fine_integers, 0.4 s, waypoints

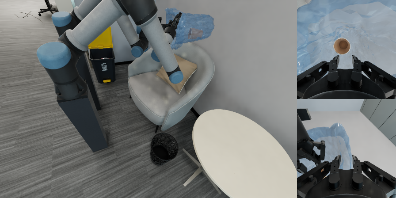R 675 -115 1069, 67 53 52, -23 -52 82, 33. L 745 -62 974, 93 -37 2, -10 -20 97, 38. Camera 161 -823 1242, 33 59 -74, 92 -38 11
67501,-11499,106914,7332,10958,22358,3278,74492,-6208,97360,14727,7770,11043,3808

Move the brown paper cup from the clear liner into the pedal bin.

67507,-11501,106924,7325,10956,22360,1,78274,-8374,97670,16368,4801,15761,3843
